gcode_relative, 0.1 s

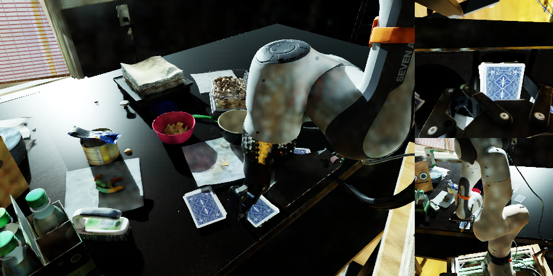R 346 152 4, 0 0 -100, 31 95 0, 83. Camera 204 509 480, 48 -64 -61, -81 -58 -3

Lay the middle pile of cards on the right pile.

G91 G1 X0.0 Y0.0 Z0.0 A0.0 B0.0 C0.0 S79.0
